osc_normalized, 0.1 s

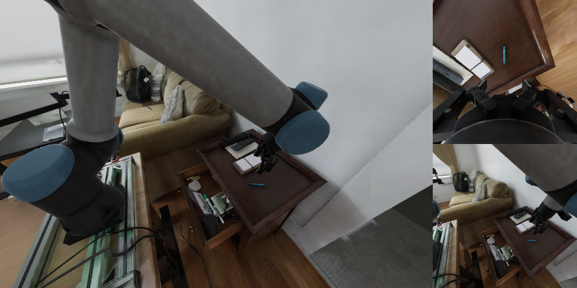R 564 -110 151, -26 17 -95, -57 -82 1, 85. Camera 270 -356 547, 33 69 -64, 89 -46 -3

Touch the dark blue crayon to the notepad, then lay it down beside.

[0.013, -0.009, -0.089, 0.013, 0.012, 0.008, -1.00]
